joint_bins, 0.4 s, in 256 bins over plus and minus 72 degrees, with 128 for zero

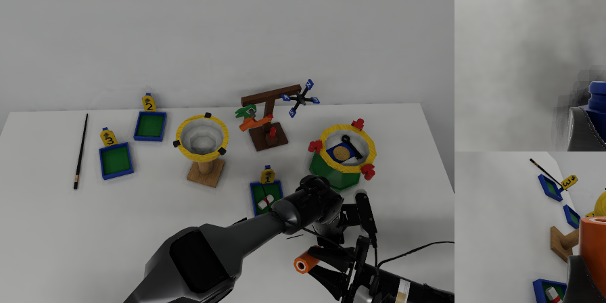R joints 26 61 -1 -47 -47 -25, 158 -92 164, 49 83 -26, 66 -15 74, 27. L joints -56 137 -110 -12 50 40, 247 -179 24, 0 -34 -94, -100 3 -1, 26. Camera 18 67 782, 52 -2 -86, -4 -100 0

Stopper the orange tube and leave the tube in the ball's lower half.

128 128 128 128 128 128 0 128 128 128 128 128 128 51
